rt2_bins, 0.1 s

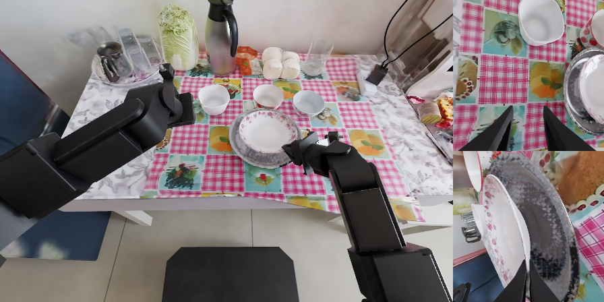R 523 -156 81, 60 47 -64, -53 -37 -77, 3. L 570 127 163, 47 -23 -85, 0 -97 26, 34. Base. Camera 218 25 591, 50 -1 -87, 0 -100 1

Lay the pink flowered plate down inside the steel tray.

0 129 130 129 128 126 129 255 128 128 128 128 128 128 168 128 128 128
